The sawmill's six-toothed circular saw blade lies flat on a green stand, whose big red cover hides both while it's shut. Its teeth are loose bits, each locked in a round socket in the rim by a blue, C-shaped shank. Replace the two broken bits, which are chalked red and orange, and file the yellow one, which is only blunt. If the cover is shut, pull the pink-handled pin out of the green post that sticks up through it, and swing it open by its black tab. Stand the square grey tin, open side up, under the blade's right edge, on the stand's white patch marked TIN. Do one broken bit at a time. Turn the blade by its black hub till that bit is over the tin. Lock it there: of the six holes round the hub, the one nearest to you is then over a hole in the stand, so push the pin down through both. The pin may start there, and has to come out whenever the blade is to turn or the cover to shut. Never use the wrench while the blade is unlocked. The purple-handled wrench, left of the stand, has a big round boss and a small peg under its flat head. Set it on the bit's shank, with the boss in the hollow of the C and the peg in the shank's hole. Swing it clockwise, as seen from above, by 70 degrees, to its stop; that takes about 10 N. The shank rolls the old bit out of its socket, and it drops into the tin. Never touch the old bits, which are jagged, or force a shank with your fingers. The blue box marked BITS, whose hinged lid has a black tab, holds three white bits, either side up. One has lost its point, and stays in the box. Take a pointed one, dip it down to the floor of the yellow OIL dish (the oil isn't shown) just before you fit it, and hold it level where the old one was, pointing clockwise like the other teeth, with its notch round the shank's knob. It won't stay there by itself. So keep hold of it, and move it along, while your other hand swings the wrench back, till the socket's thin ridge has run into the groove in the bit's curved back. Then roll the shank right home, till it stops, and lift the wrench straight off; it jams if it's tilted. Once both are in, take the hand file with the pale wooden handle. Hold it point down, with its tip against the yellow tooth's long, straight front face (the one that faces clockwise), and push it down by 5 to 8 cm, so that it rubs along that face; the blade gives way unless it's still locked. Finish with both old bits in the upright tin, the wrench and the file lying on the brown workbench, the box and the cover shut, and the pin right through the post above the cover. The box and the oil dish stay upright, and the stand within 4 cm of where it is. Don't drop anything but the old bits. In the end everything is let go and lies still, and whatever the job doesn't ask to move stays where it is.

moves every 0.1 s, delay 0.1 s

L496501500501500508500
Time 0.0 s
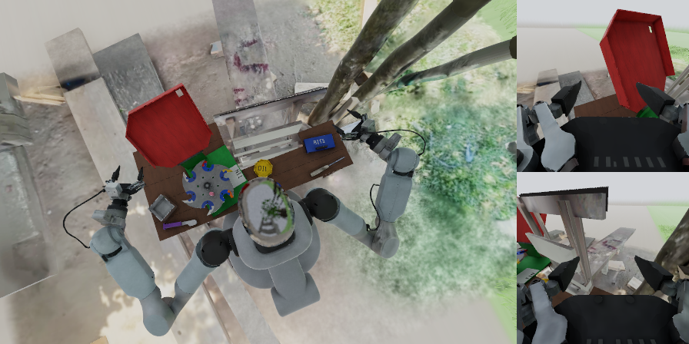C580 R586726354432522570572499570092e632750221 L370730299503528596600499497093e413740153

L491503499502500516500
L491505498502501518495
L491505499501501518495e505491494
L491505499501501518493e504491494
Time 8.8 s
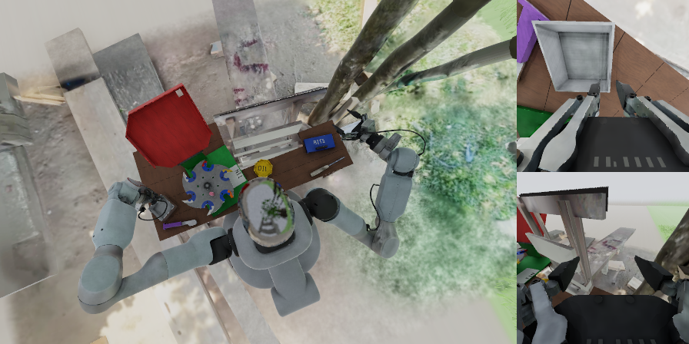C580 R586726354432522570572499570092e632750221 L378792269504600505423500564027e399660200

L499502501501500500473
L499500501501500500473
L499500500500500500483
hold
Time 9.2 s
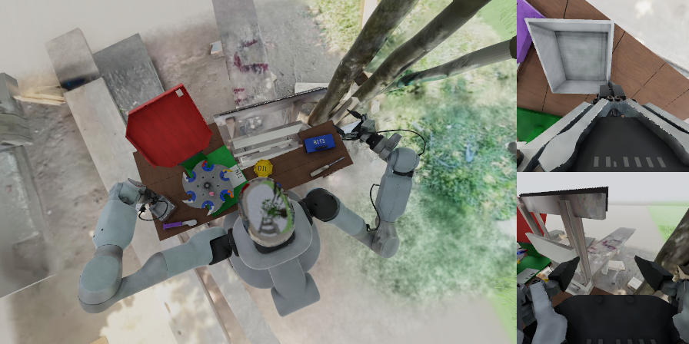C580 R586726354432522570572499570092e632750221 L378793269504600505423500564003e399661199

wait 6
L500487500
L500475500
L498458503501502501498
L498449502
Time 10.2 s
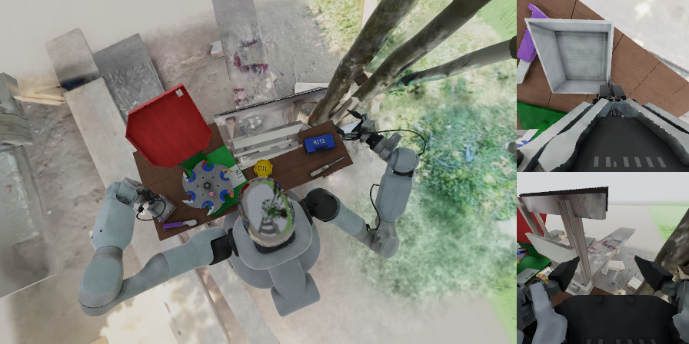C580 R586726354432522570572499570092e632750221 L378786268504600504423501564003e403658199

L497445502501502501498e533472496
L498446503501503501498e532474498
L502451504501502501498
L508455508502502500498
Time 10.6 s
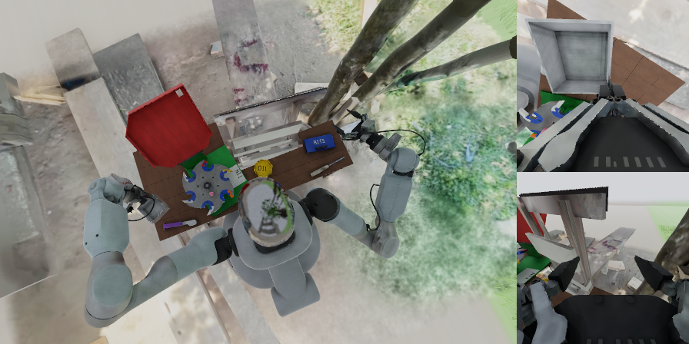C580 R586726354432522570572499570092e632750221 L378765268504600504426501567003e414648197

L516462511502504500498
L522468513502504500498e522486500
L529478514502504499498e520487503
L531486514502504499498
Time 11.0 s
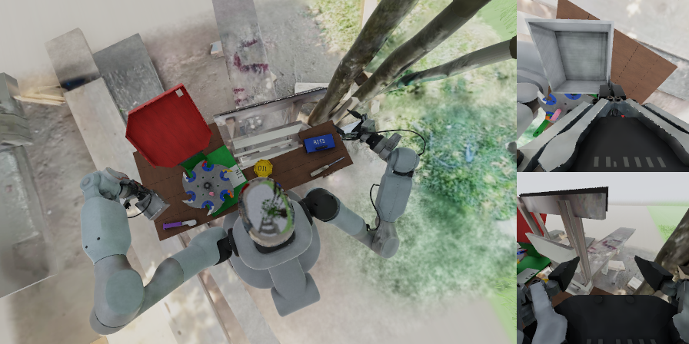C580 R586726354432522570572499570092e632750221 L386751273506600506429500570003e422643196

L526492512501503499498
L527494512501503499498
L531495514501503498498
L534496514501503498498e513492506
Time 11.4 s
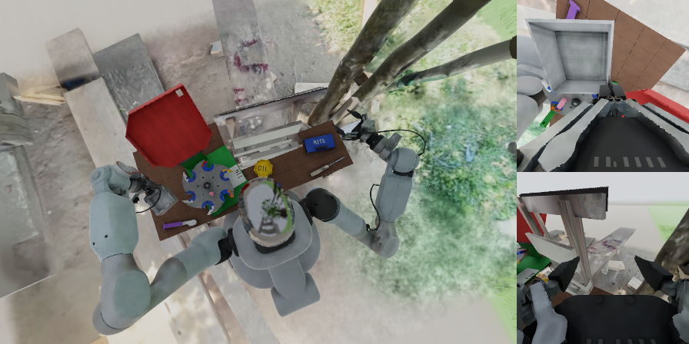C580 R586726354432522570572499570092e632750221 L397747278508599507432500573003e426641197

L533497514502503499498e514491507
L533497514501504499498
L534497514501504499498
L534497515501503499498
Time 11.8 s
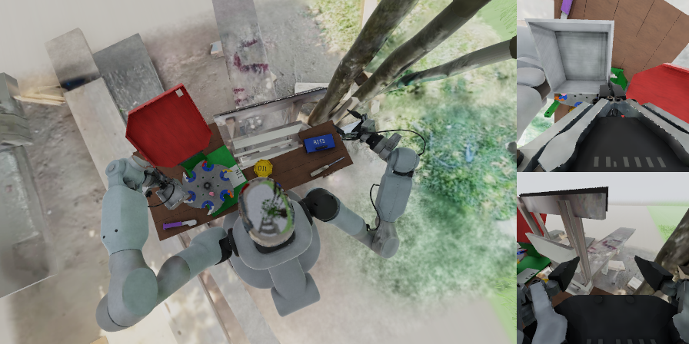C580 R586726354432522570572499570092e632750221 L410746284510599509435500576003e430638199

L534497514501503499498
L533497514502504499498
L534498513502504498498
L534499513501503498498
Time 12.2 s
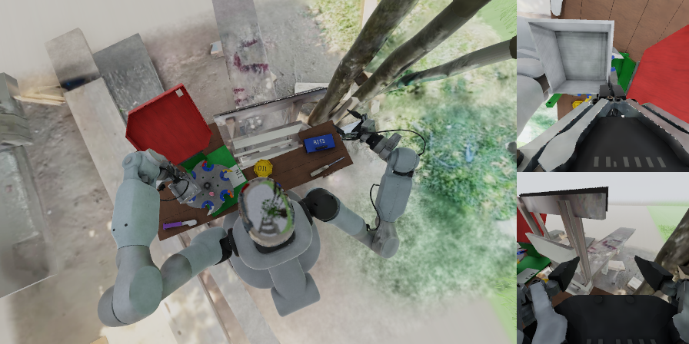C580 R586726354432522570572499570092e632750221 L424745291513599511439499579003e432637202

L534499512501503498498
L534499512501504498498
L534500511501504498498
L534500511502504498498
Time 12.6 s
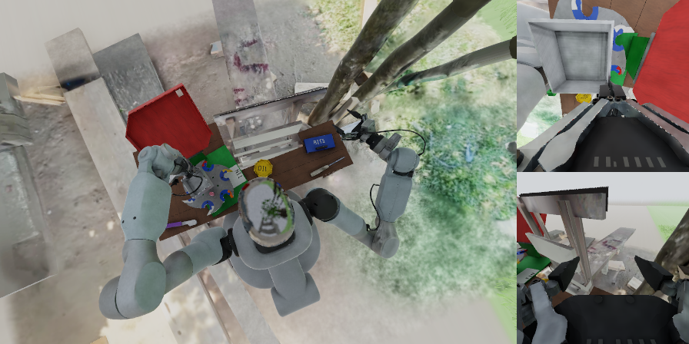C580 R586726354432522570572499570092e632750221 L440745297517598512443500582003e433635206

L535500510502504498498
L535501510501504498498
L532502509501503498498
L520501505
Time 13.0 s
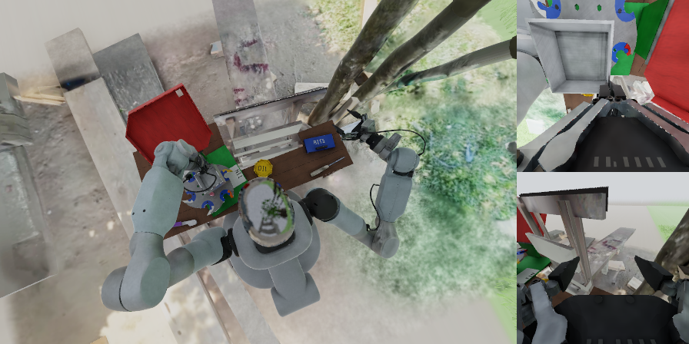C580 R586726354432522570572499570092e632750221 L452745301520597513446500584003e435634210

L517500503501502499498
L518500505501502498498
L517501504
L513501504501502499498
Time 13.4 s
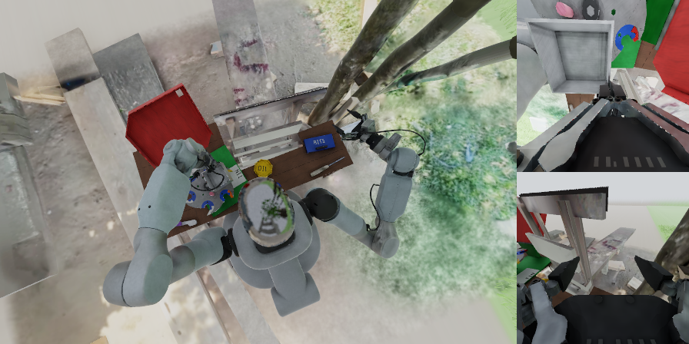C580 R586726354432522570572499570092e632750221 L459745303522596514448500586003e436633212

L511500503
L510500502
L509500502
L508500502501501499498
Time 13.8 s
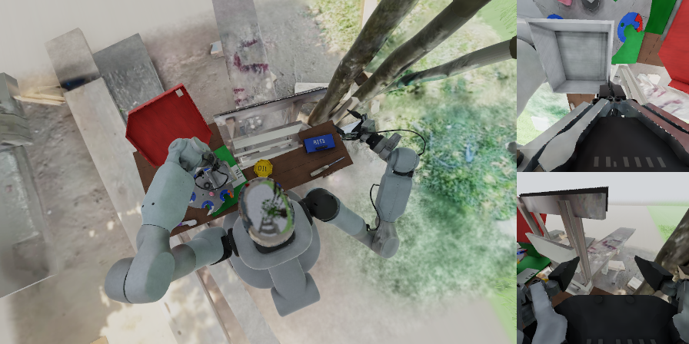C580 R586726354432522570572499570092e632750221 L463745304523596514450499586003e437633214

L508500502e496501502
L508500502
L506500501
L502499501
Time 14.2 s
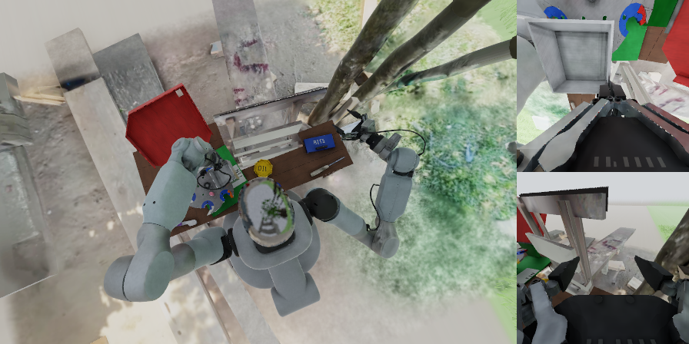C580 R586726354432522570572499570092e632750221 L466745305524596515450499587003e436633215

hold
hold
L515502506501502498498
L529504512502504496498
L534505513502504495498
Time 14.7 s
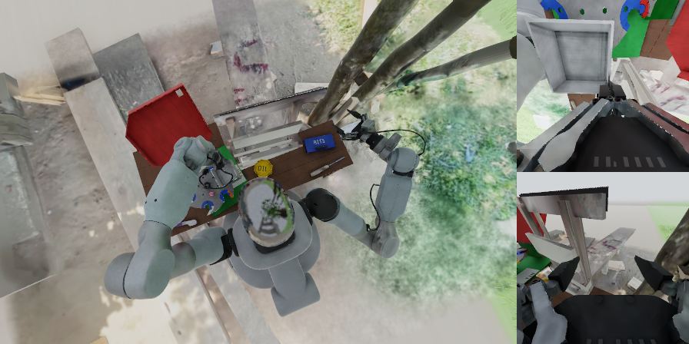C580 R586726354432522570572499570092e632750221 L470746307526595515452499588003e436633217

L520503509501502497498
L520505508501502497498e491504514
L528508511503502496498e488505520
L528508508502502496498
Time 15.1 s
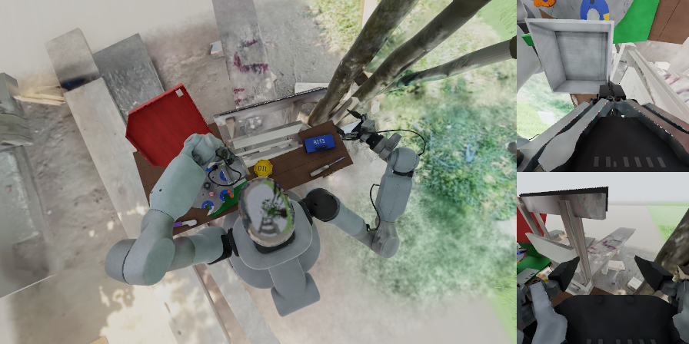C580 R586726354432522570572499570092e632750221 L480748312532593517455499589003e435633224

L524516504501501496498
L523524504502499496498
L519531497501496496498e486509522
L514534493501495497498e481511521
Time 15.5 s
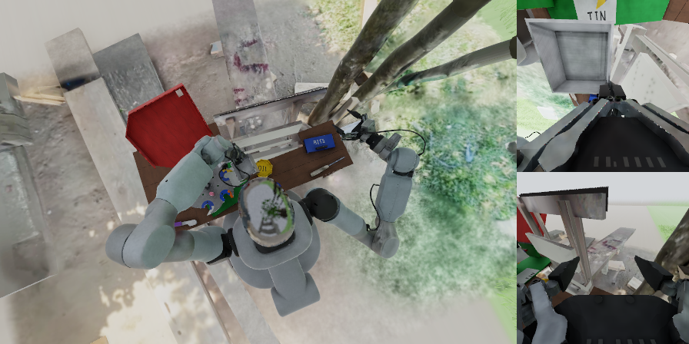C580 R586726354432522570572499570092e632750221 L490756315536591521454498589003e433635232

L509522491500498498498
L507522491500498498498
L506528495501494497498
L504525490499496498498e488510516
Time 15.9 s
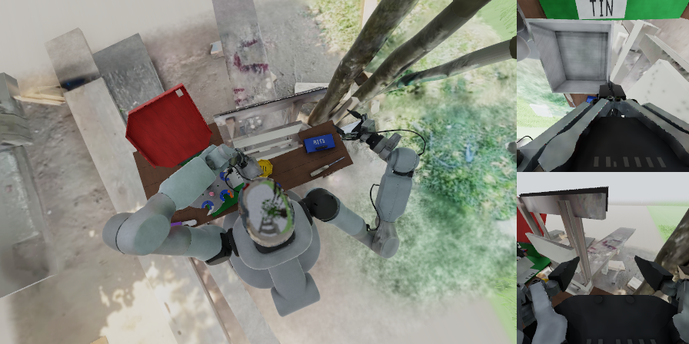C580 R586726354432522570572499570092e632750221 L493766314538589525448498586003e428638239

L500523491498497500498e487511516
L499525495499496501498
L488524494496498506498
L477518496493501510498e501505514
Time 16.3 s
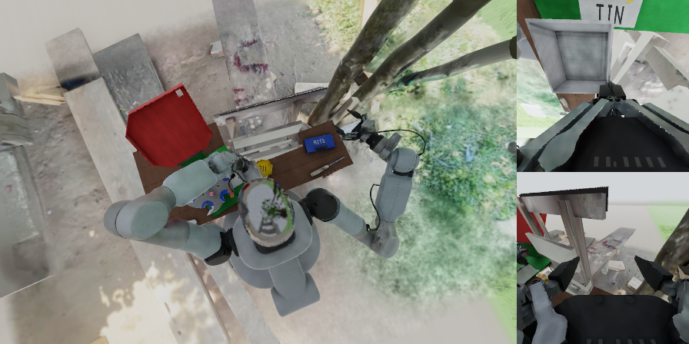C580 R586726354432522570572499570092e632750221 L492777311535590525444499583003e426642246

L473513503493501511498e499506514
L476511504493500510498
L476510503494501510498
L477509503495501509498
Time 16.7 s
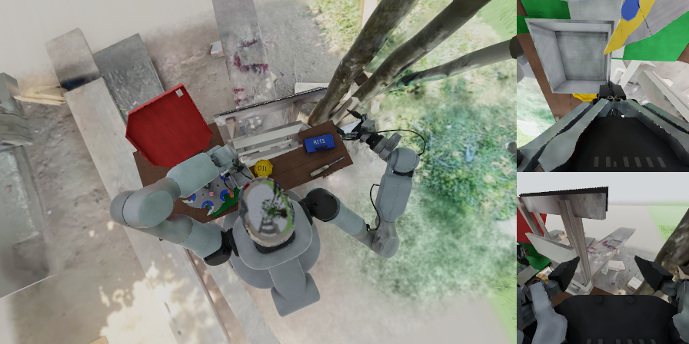C580 R586726354432522570572499570092e632750221 L481783310521597514445500584003e428643253

L483508503496500507498
L487507503497500506498e503504511
L488506502497500505498e501504509
L492504502498501504498
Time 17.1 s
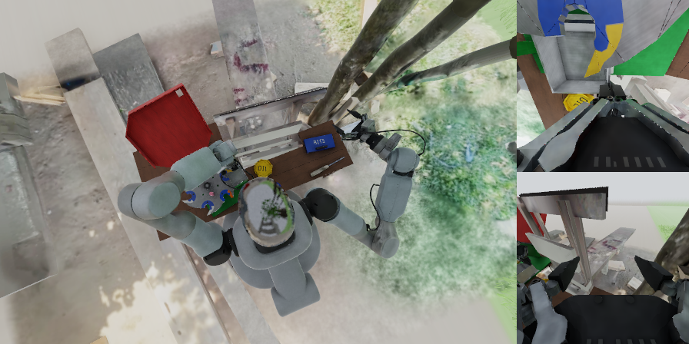C580 R586726354432522570572499570092e632750221 L474787310510599507446499584003e431644257

L493503501498501503498
L493504500498500503498
L494503501
L497504501
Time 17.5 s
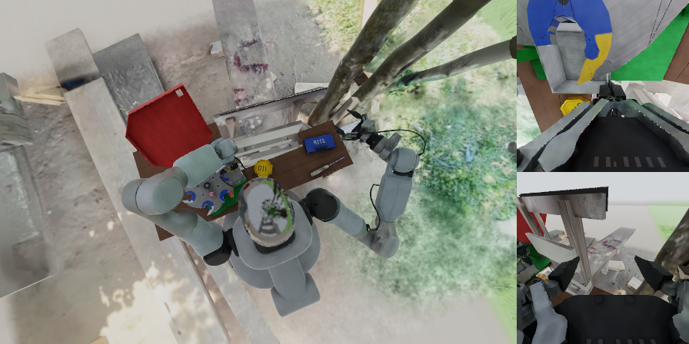C580 R586726354432522570572499570092e632750221 L471788310506600504447500585003e433644260

L497506500
L498506500
L499504500
hold
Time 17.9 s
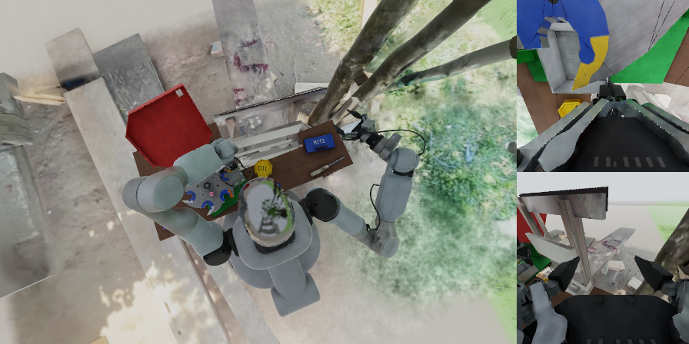C580 R586726354432522570572499570092e632750221 L470790311506600504446499584003e433645261

hold
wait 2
R487501494504494496496 L499500500500500501514
R475502488508488492500 L499500500500500501514
R468504486509485492492e506485499 L500499500500500500511
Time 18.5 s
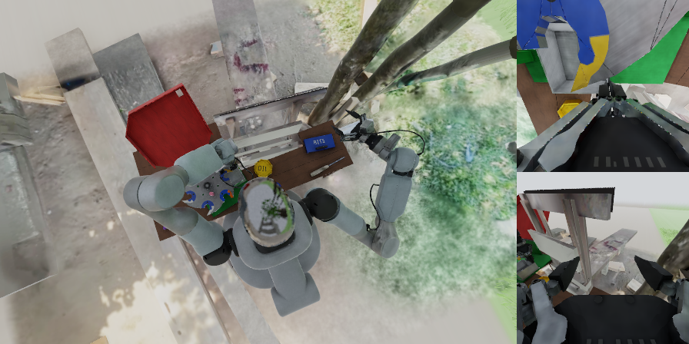C580 R583726352429522567567492574091e632749222 L470791311505600504447499585008e433645262

R468504486509486492494e507486501
R469506485508486492492
R468504484510485493494
R468503485511486494492 L500492500
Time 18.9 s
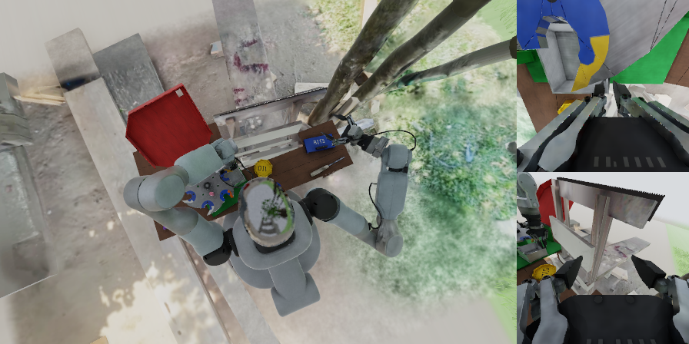C580 R570727345419522554549474583082e634746223 L470790310505600504447499585015e433645261

R468503485511486494494 L500486500
R469503486511486495492 L501475501
R471504487511487495494 L502467502
R480503490507492497500e504496504 L502474504
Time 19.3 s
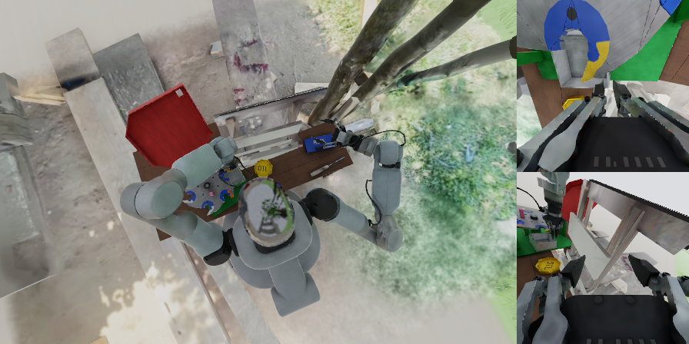C580 R558729339411521541529456585074e636748227 L470783310505600503446500584015e433642256

R477502489508491497494e505494505 L500476503501498499500
R471504487511488495495 L499472501502496498500e511486474
R467505485512486495491 L497475505506491496505e510485468
R467504484512486495493 L492484504507486495505
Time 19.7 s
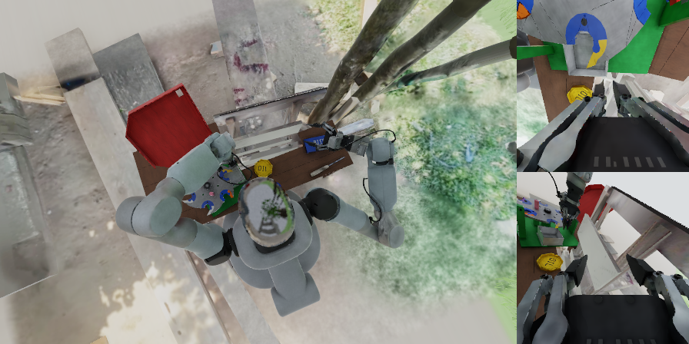C580 R548730334407521530513442581067e638747232 L471772312508599507442499582016e435638246

R467505484512486495491 L490491500506484494507
R466504484512486495494 L490492500506484494505
R466504483512486495491e510490523 L489494498506483494507e501495473
R466505483512486495493e511488526 L488495497506483495505e504494474
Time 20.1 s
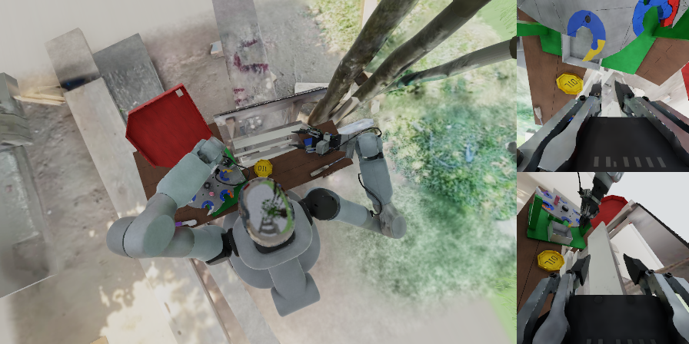C580 R535732327404524515494428569057e641746240 L467767313514597520425497566023e433635235

R480505489506492497495 L491499496503490498500
R480503489506491497500 L492500496502490498505
R472505487510488496500 L489498496503485496500
R479503489507491497500 L492499496501490498500
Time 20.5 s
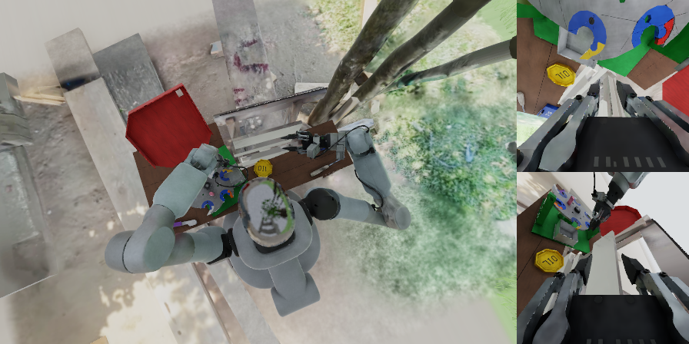C580 R525734322404528504480421557051e644743249 L463765313514595529413498549029e434634228

R480504488506491497500 L491501495501489498505
R473505486509488496500 L487500495502484497500
R479504488506491497500 L491500494500490498500
R480505488506490497500 L491501493500490499505
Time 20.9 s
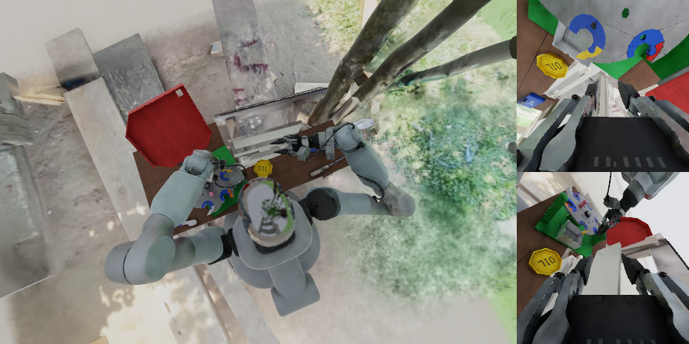C580 R516736317406532494469416545051e646737261 L459765312511594533405500533034e435633222

R473506485509487496500 L487500493500484498500
R480505488506491497500 L490501493500489499500e496501491
R480505487507491498500 L489501493499489499505e493502491
R474507485510487498500 L488501490499484497500
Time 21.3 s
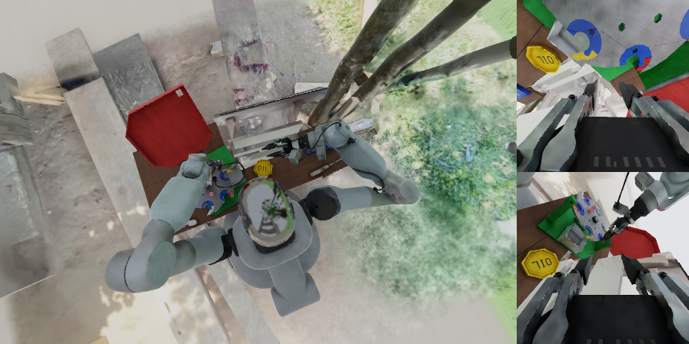C580 R507738313408537485460414531051e646730274 L454765310507593535401502515039e437633218

R481505486506490498500 L490500493499489498500
R481506487506491498500 L489501492498489499505
R474508485510488498500 L485500490498484498500
R482506486507490498500 L489500492499490499500e493503492
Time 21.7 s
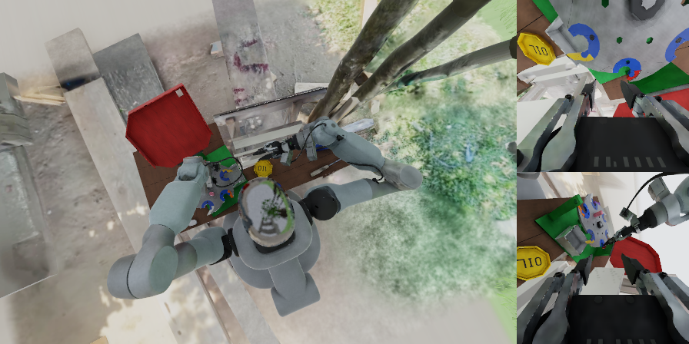C580 R498740308412542476455412513051e644721287 L450764307504594535400506495044e438632215

R483506487507491499500 L489501491498489499505e490504492
R476508485511488500500 L488501488497484497500
R475510480513486500500 L483500485496482497507
R477510481513487501500 L482500484496481497505
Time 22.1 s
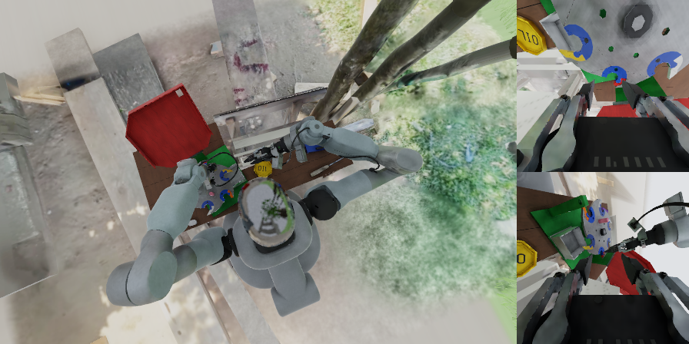C580 R489743302417546469454412492051e638710301 L444764303499595532404508474050e438633212

R478508482513487502500 L482499484496481498507e497502490
R479507483514487502500 L481499483495482498505e490504489
R480507484514487503500 L484498484495482496506
R481507485514488503500 L483497483495482497500
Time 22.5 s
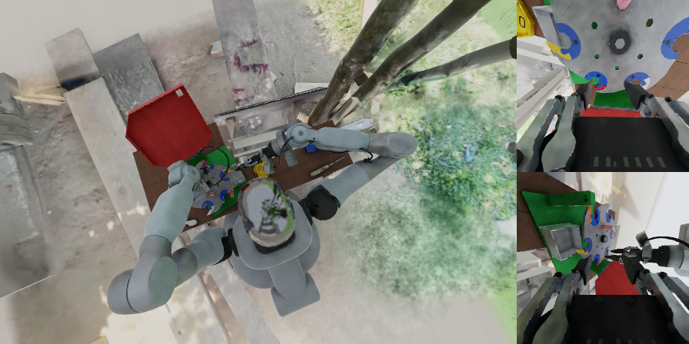C580 R480747296422551464461415466051e629700313 L437764296496597524415509448057e439633208

R483507486514488503500 L481496483495482498500e496503490
R484505486514488504500 L482496482494482497500e488505489
R484505487514488504500 L484495483495482496500
R484505488514488503500 L483494482495482497500
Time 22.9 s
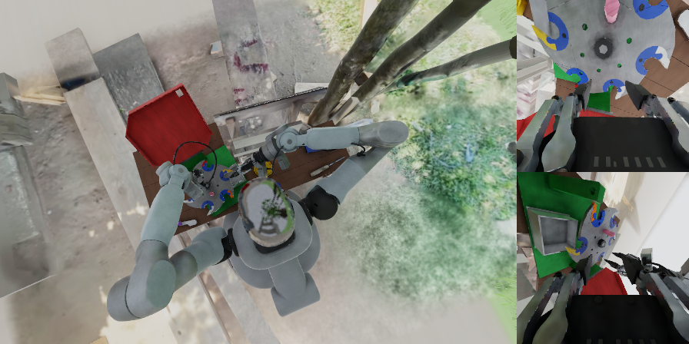C580 R473750291425555462473423442051e619695322 L430763288495599515433508426060e438633205

R485505488514488503500 L483493481494482497500e494503492
R485504489514488504500 L483493481493482497500e487506491
R486504489513488504500 L485493483494483497500
R486504490513488504500 L484492482494483497500
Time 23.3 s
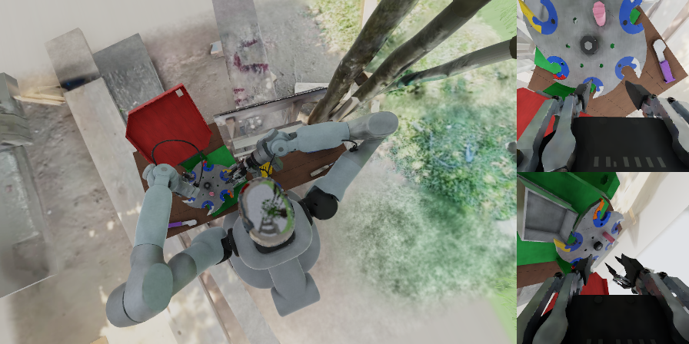C580 R467753286429559461489437423051e609691329 L423760280497600504455502411060e438634203

R486504490513488504500e475485510 L489495489496489499500e493503495
R487504490513488504500e475484509 L495498498499497500500e487506493
R488505491514487504500 L502499502
R488505491513487504500
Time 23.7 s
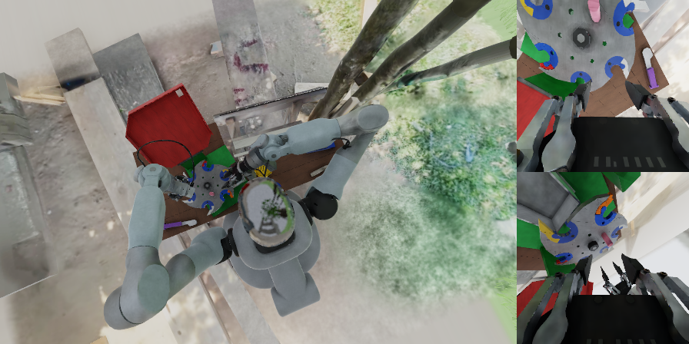C580 R462755283432562461508453412051e599687333 L420759276499600499466499406060e436635202

R487504490512487504500
R487504490512487503500e473485505 Le493504495
R488504491513487503500e473482503 Le491504495
R488505493513487504500
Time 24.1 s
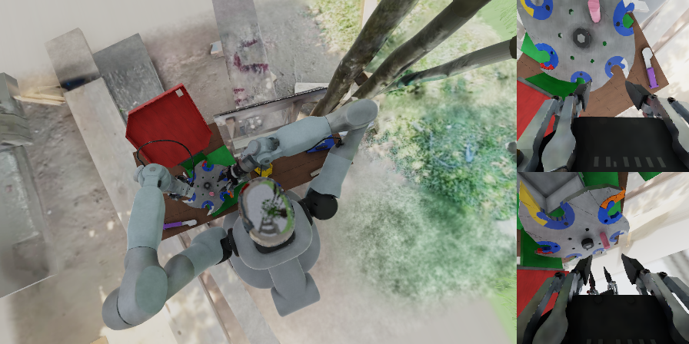C580 R457756279436566460528472408051e589683336 L420759276499600499466499406060e435636201

R493503495507493502500
R494501495506494502500
R492501495508491503500
R492501494507491502500e483486497
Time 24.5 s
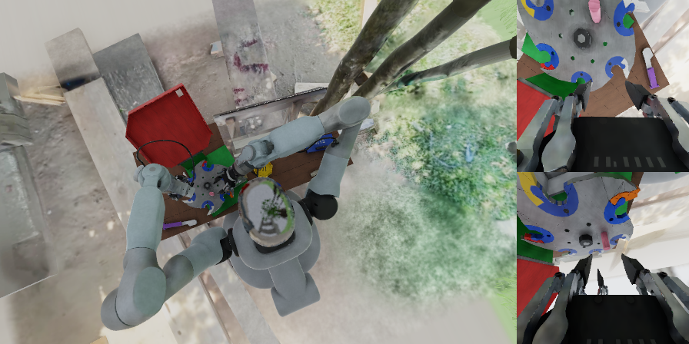C580 R454758277439569461541485410051e582679337 L420758276499600499466499406060e434636200

R495500497504496501500e489486496 Le494503496
R497502500504497501500 Le493504496
R496503499504495501500
R496502497504495501500
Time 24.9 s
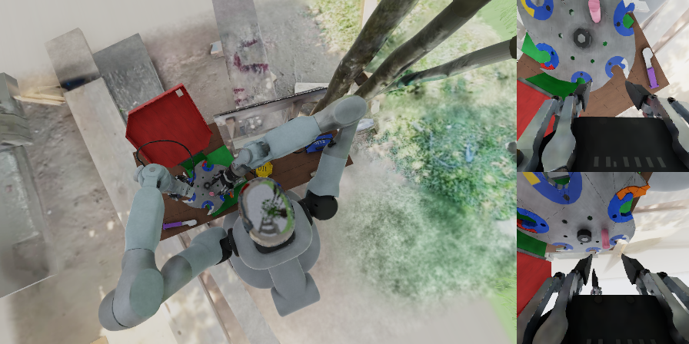C580 R451758275440570461549493413051e577676336 L420758276499600499466499406060e432637200

R496502498504496501500
R496501497504495502500
R495500497503495502500e491492497
R497500498e494492497
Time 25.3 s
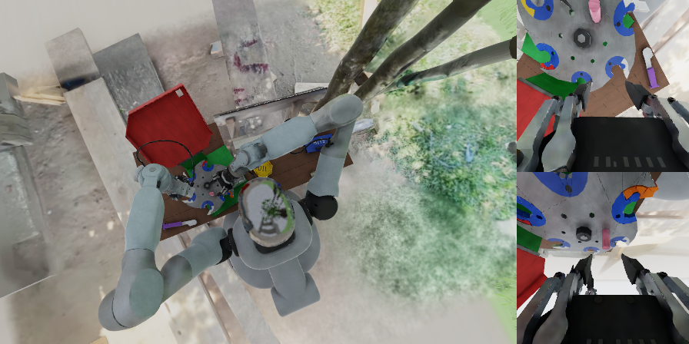C580 R450759274442571461555499416051e574675336 L420758276499600499466499406060e432637199

hold
hold
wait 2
R498507499501500500493
R496515498501500500493
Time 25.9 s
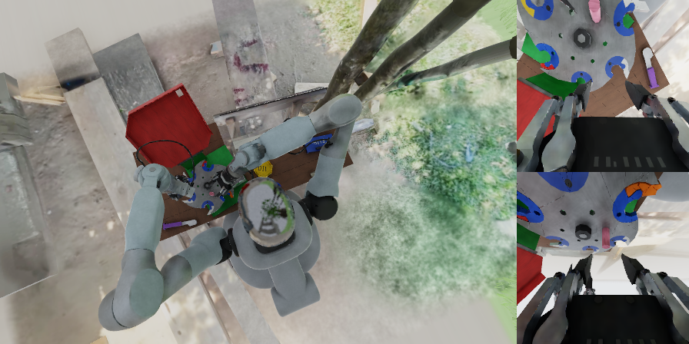C580 R449759274442571461556500417051e572673336 L420758276499600499466499406060e432637199

R497519497500500499490
R497519497499500499493
R496518498499500500490
R496519498500501500493
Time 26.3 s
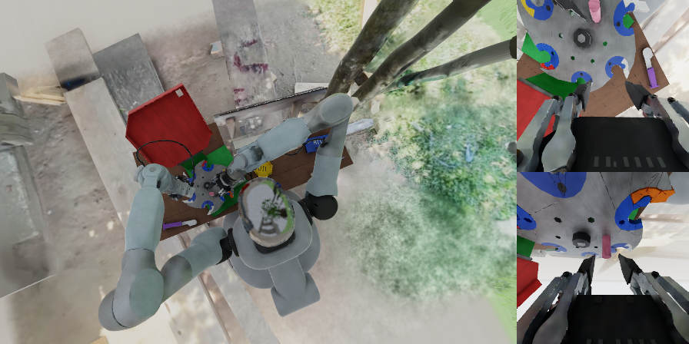C580 R447766273442571461556500417040e568675338 L420758276499600499466499406060e432637199

R498512498
R500504498
R500500500500500500465
R500500500500500500466
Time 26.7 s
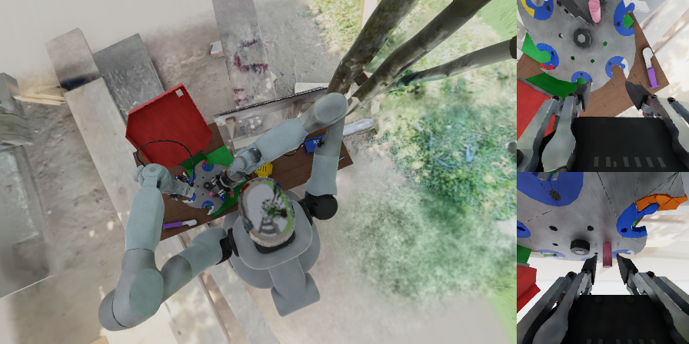C580 R446770273442571461555500417029e565677339 L420758276499600499466499406060e432637199

R500500500500500500477
R500500500500500500485
R500500500500500500485
R500500500500500500485
R500492500
R500484500
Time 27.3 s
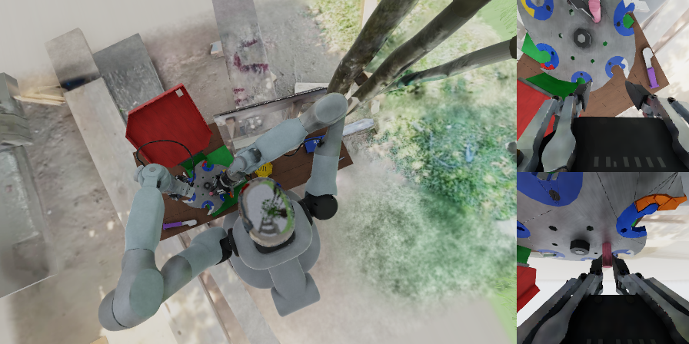C580 R447770272442572461556500417016e565677338 L420758276499600499466499406060e432637199

R499479500
R499479500 Le496503497
R499479500 Le495503497
R499479500
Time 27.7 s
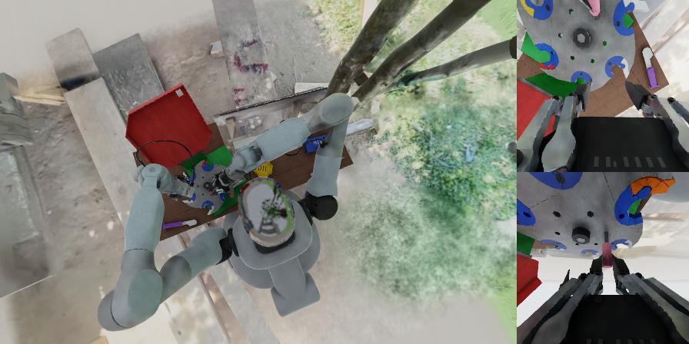C580 R447763272442572461556500417016e568674337 L420758276499600499466499406060e431638199

R501476502
R503473503
R514478510
R524484516
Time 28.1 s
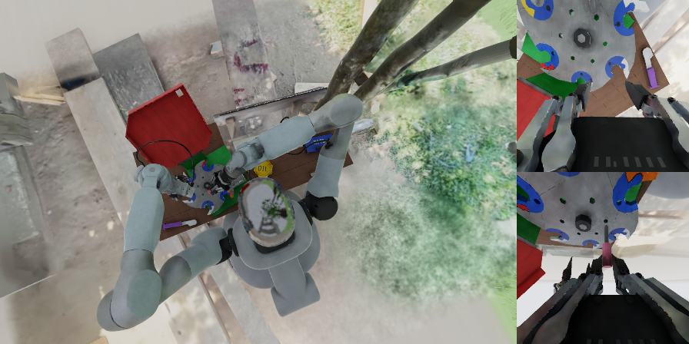C580 R449753274442572461556500417016e574670334 L420758276499600499466499406060e431638199

R522491514e531495488
R520494512e527494487 L515502504500502500500
R523494514 L529503508500505500500
R522493515 L533504506500506500500
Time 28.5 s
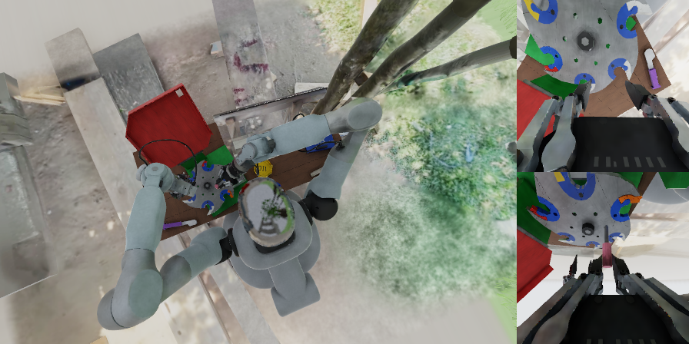C580 R457749279442572461556500417016e587669330 L424758278499600500464500407060e431637200

R514495509 L521503503500503500500
R511496506 L518503502499503500500e498499506
R512497506e514496489 L518503503e497499508
R512497507e514494489 L518503503499503499500
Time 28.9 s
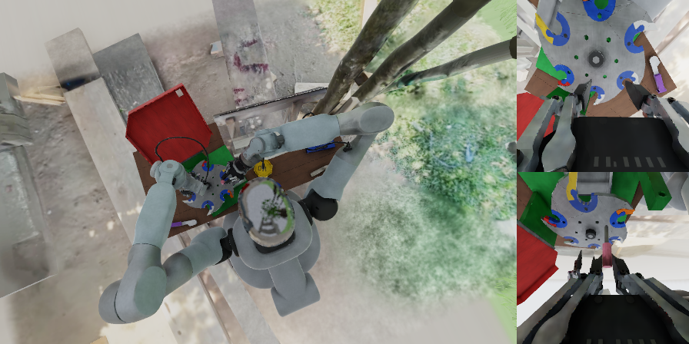C580 R464747283442571461556500417016e596671327 L433759280498600500459500409060e433636203

R510497506 L514502502
R507497504 L511502501500502500500
R506498503 L509502501
R505499503 L508502500
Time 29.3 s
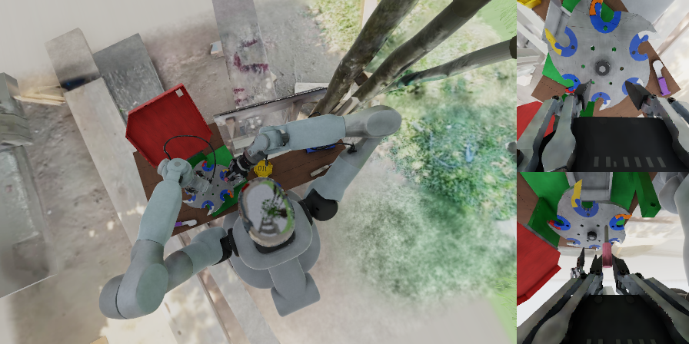C580 R467746286442571461556500417016e600670324 L438760282498600500457500410060e433635205

R505499502 L507502500
R504499502e503494494 L506502500499501499500
R504499502e503493493 L506501500
R504499501 L506501501500501500500
